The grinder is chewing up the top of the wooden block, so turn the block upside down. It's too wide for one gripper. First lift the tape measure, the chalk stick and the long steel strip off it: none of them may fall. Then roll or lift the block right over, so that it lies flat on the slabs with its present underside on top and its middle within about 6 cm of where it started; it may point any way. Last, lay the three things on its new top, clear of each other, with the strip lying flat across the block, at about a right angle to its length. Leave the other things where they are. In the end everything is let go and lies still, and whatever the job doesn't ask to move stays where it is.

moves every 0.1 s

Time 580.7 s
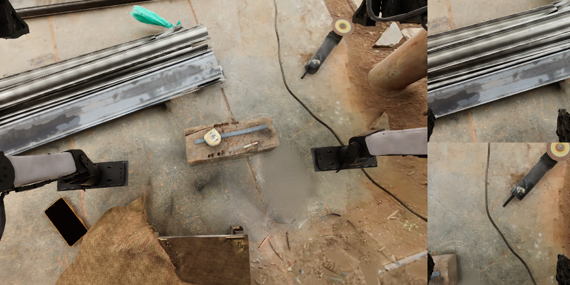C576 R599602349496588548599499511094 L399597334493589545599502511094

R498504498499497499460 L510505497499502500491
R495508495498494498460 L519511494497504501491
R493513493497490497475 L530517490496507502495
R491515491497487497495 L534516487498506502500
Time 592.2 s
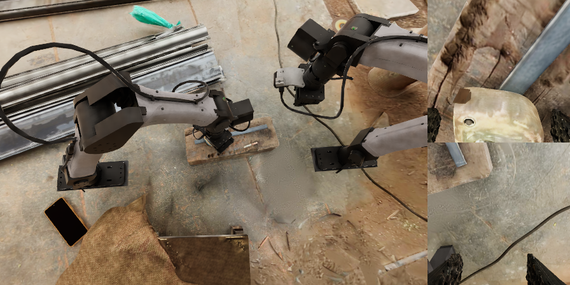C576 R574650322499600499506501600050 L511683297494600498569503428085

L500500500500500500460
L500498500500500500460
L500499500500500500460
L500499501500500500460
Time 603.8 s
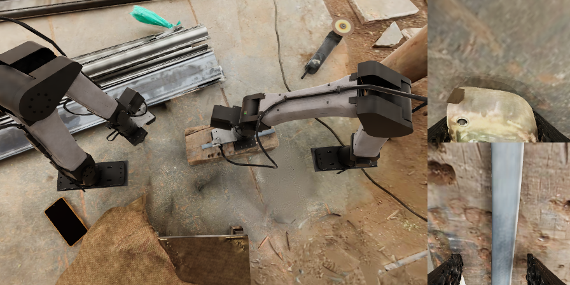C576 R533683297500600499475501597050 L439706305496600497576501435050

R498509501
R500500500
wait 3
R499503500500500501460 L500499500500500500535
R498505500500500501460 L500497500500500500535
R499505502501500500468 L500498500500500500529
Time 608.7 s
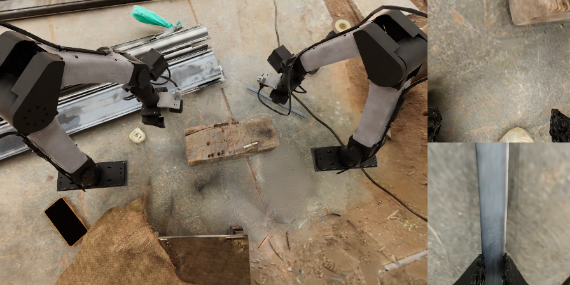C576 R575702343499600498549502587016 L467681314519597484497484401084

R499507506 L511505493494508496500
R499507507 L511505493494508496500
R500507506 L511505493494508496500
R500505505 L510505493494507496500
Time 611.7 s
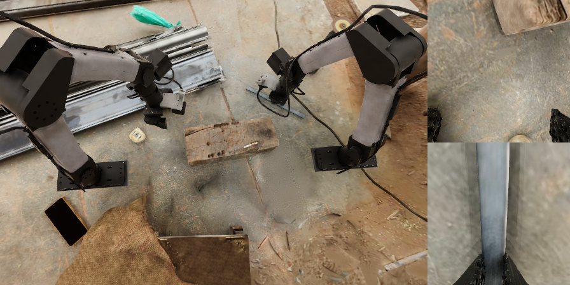C576 R575705344498600499548502588015 L470682313521595478488480403084

R498504502 L502502498
R498505502 L502500499
R499507501
R500510499
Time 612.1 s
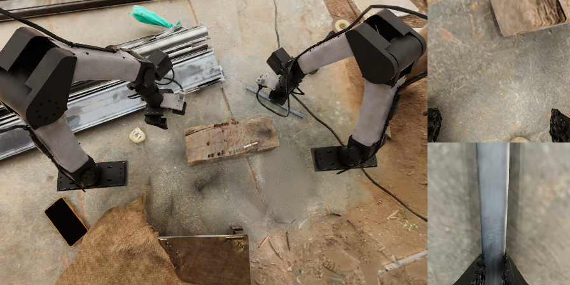C576 R575706344498600500548501588015 L470682313521595477488479403084

R500509499
R500510499
R500511499
R500510499
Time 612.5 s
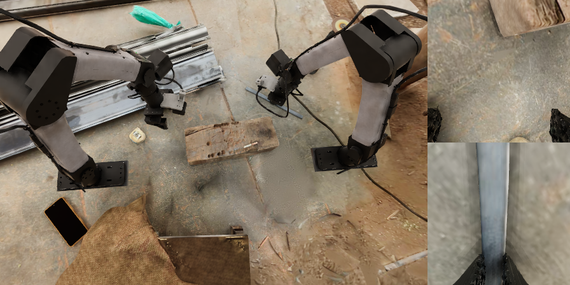C576 R575708344498600500548501588015 L470682313521595477488479403084

R500510499
R500500500
R500500500500500500490
R500499500
hold
R500498500
R500497500
R500496500
R500495500
R500495500
R500491499500500500527
R500486499500500500527
R500486499500500500521
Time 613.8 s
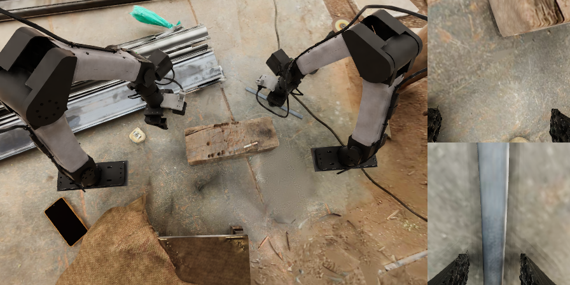C576 R574707345497600501548501588041 L470682313521595477488479403084

R501489499
R502484497
R503479497499499499500
R502458497499497499500
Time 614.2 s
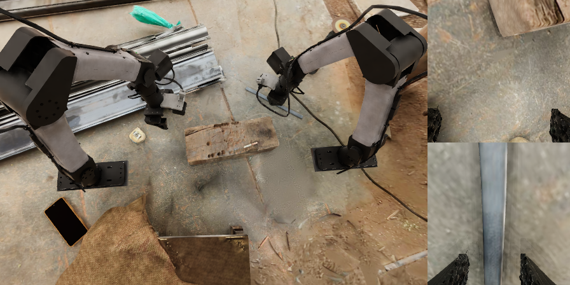C576 R574704345497600501547501588041 L470682313521595477488479403084

R502440497500496499500
R502427497499495499500
R502423497499495498500
R498430487498491497500
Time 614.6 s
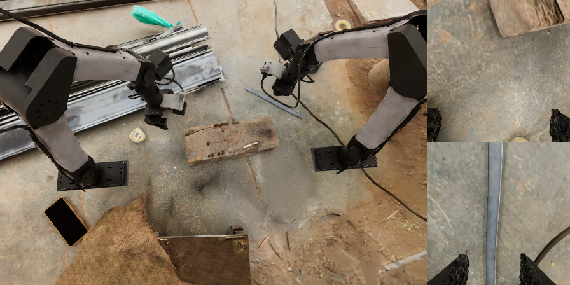C576 R573684347494600504543499590041 L470682313521595477488479403084

R497437473496487496500
R493458459495484495500
R486474452496481495500
R485486456497483495500
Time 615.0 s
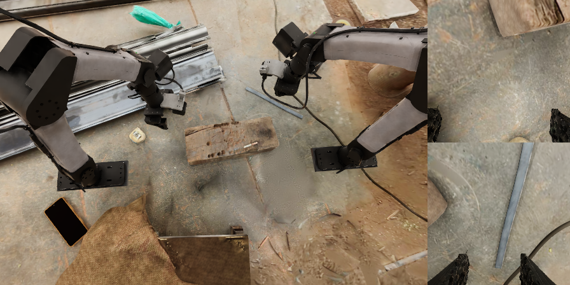C576 R569672340494600502531500595041 L470682313521595477488479403084

R487492457498483496500
R489495456498484496500
R490495458499485496500
R488494459500484497500
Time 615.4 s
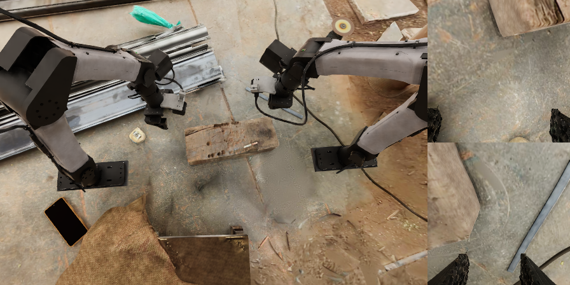C576 R561672326496600500510501599041 L470682313521595477488479403084

R488494460500484497500
R489494462500486497500
R488495462500485497500
R488495461500485497500
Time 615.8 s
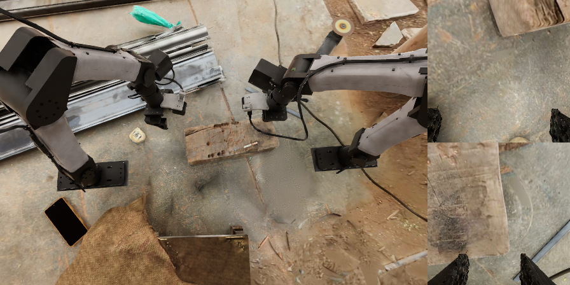C576 R555671314496600499492501600041 L470682313521595477488479403084

R489495463501486497500
R488495464501486497500
R488495467501487497500
R489496471501489497500
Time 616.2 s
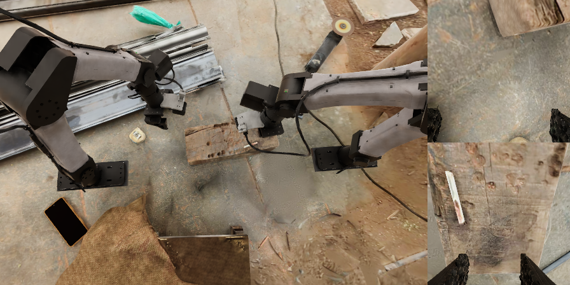C576 R550671304496600498476501597041 L470682313521595477488479403084

R489496477501491497500
R492501483501494497500
R495505488501496496500
R497507490501497497500
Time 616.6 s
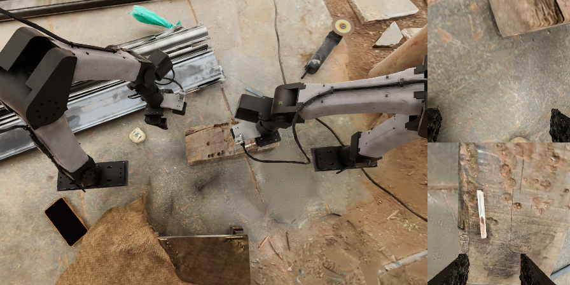C576 R547672297498600497467502594041 L470682313521595477488479403084

R495506492501497498500
R494505493501497499500
R493505494502497499500
R492506494502497500500
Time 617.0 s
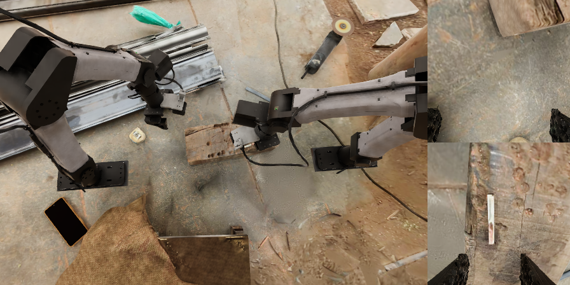C576 R547674295500600497465503594041 L470682313521595477488479403084

R491506494502498500500
R491504496
R493502498
R493500500
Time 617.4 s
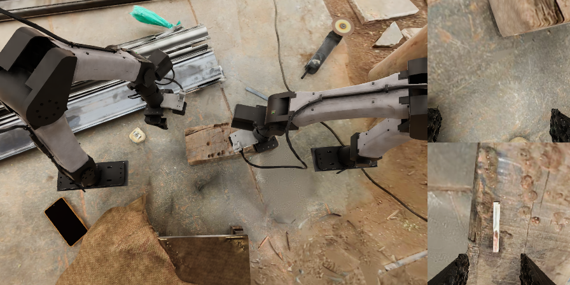C576 R547676294500600497463503593041 L470682313521595477488479403084

R493499500
R493499500
R494499500
R493499500
R494499500
R494499500
R495499500
R495499500
R495499500
R495499500
R495499500
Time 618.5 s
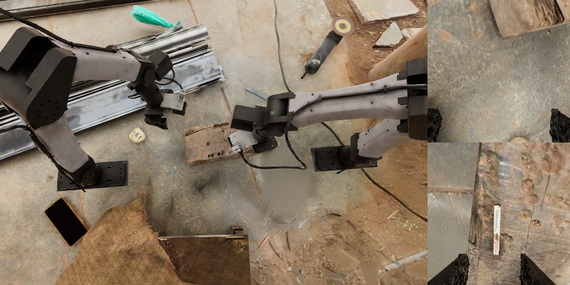C576 R546676294500600497462503593041 L470682313521595477488479403084

R495499501
R497499502
R499499501
hold
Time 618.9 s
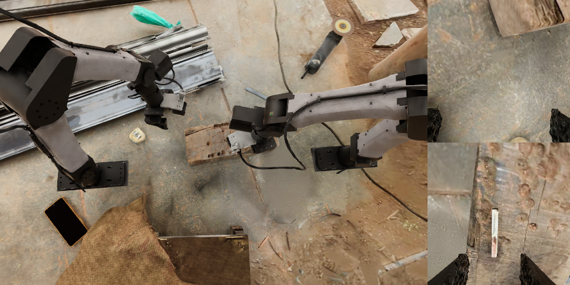C576 R545675294500600498462502593041 L470682313521595477488479403084

hold
R501502501
R502505501
R503506501
R505509501500501500500
R508512500
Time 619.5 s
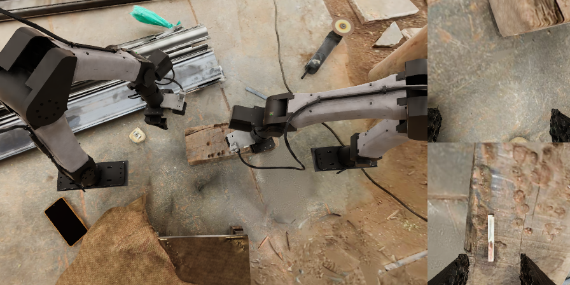C576 R543676294497600499462500593041 L470682313521595477488479403084

R510513500500502498500
R512515500500502497500
R510515500500502497500
R511515500
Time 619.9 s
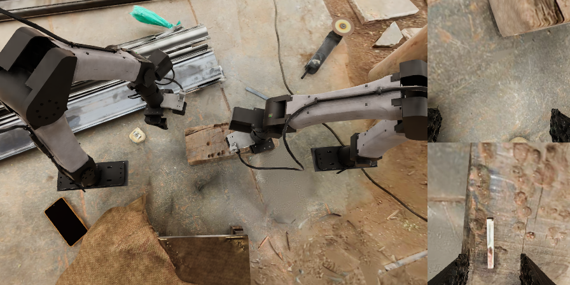C576 R544678294497600499464500593041 L470682313521595477488479403084

R510515500
R510515500
R510514500
R510514500
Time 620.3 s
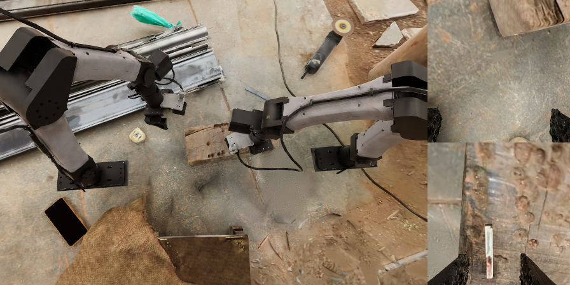C576 R544681294497600499464500593041 L470682313521595477488479403084

R510514500
R510514500
R511515500
R511515500
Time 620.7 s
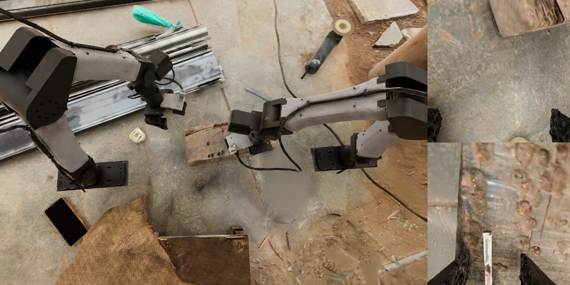C576 R544683294497600499464500593041 L470682313521595477488479403084

R512515499
R500500500500500500500
hold
R501499500
hold
R499502500500500501460
R499505500500500501460
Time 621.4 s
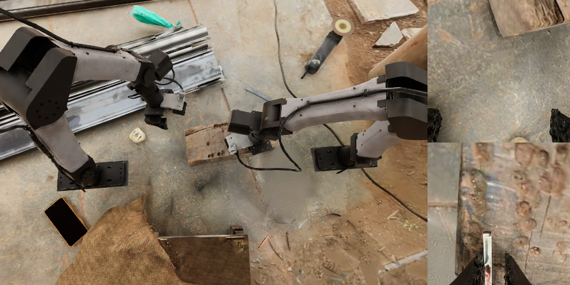C576 R543683294497600499464500593011 L470682313521595477488479403084

R500504500500500500481
R501504500
R503504500
R503504500
R503490500500503499497
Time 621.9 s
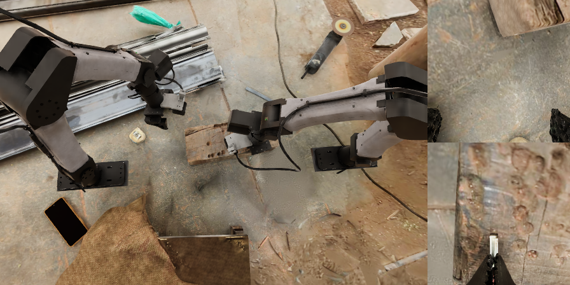C576 R543683294496600499464499593004 L470682313521595477488479403084

R503476501500505499497
R509465517499513499497
R516457534499519499497
R523465544499520498497
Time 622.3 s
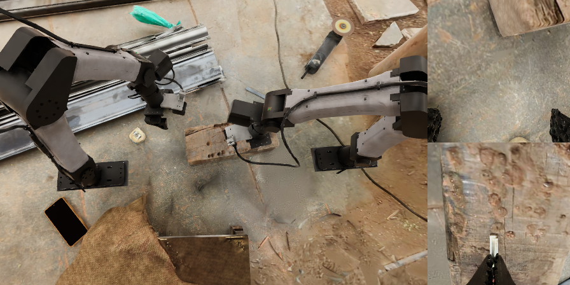C576 R542676300494600500475499597004 L470682313521595477488479403084

R526477546499519497497
R528489540498515496497
R523492525498509497497
R519492526499508498497
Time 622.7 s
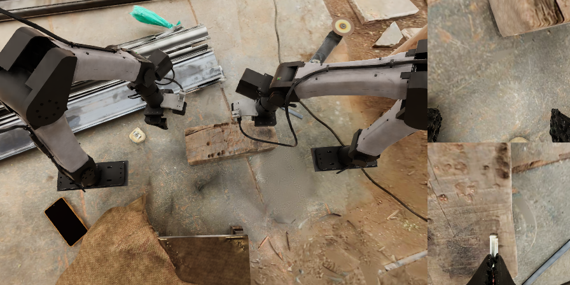C576 R547673312496600500492500600004 L470682313521595477488479403084

R518492530499509498497
R519492537499510499497
R517494529498508498497
R519497527498507497497
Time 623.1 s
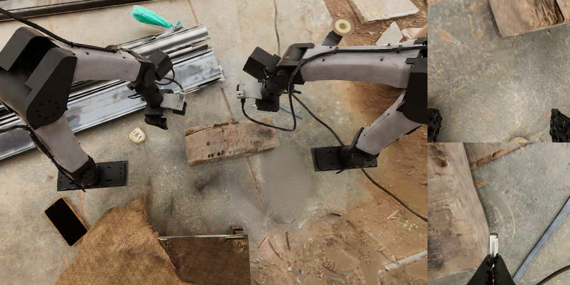C576 R550671324494600502505498600004 L470682313521595477488479403084

R520500528497507496497
R522500534496509496497
R520500526497507496497
R520500525497507497497
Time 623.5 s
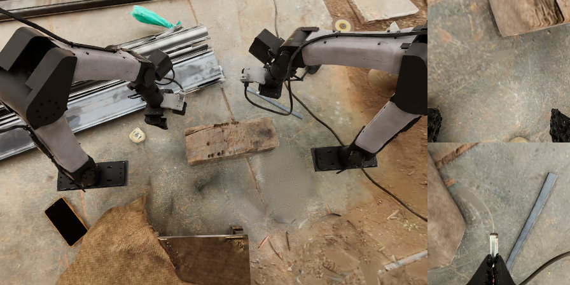C576 R554671335494600503517498599004 L470682313521595477488479403084

R520500525496507497497
R521501533496510497497
R519501526496508497497
R520501523496508497497
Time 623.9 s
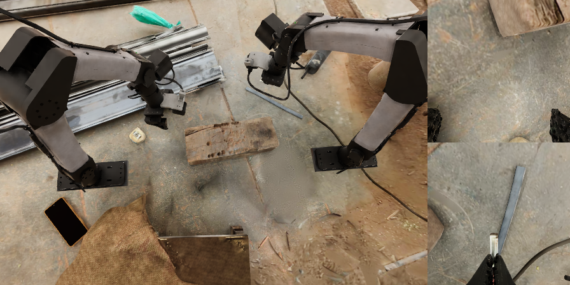C576 R558671347495600503528498596004 L470682313521595477488479403084

R520500524495508497497
R521500531495510497497
R520501523495508497497
R521505521495508497497
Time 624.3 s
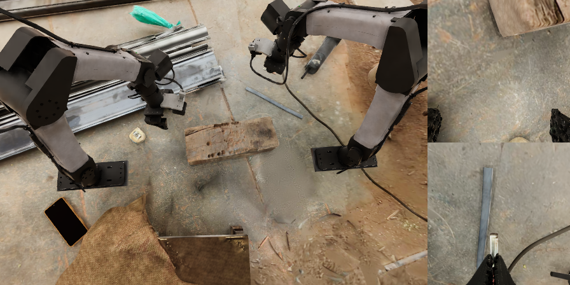C576 R561671358495600504538498592004 L470682313521595477488479403084

R520508521494509497497
R519510525495509497497
R518522520495508498497
R517533511495507498497
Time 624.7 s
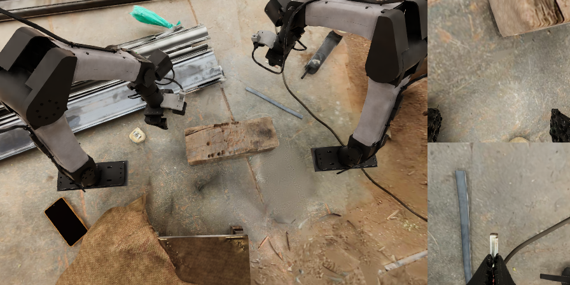C576 R565675366497600502545499589004 L470682313521595477488479403084

R512529502495504498497
R506534501498503499497
R504538500
R504533498
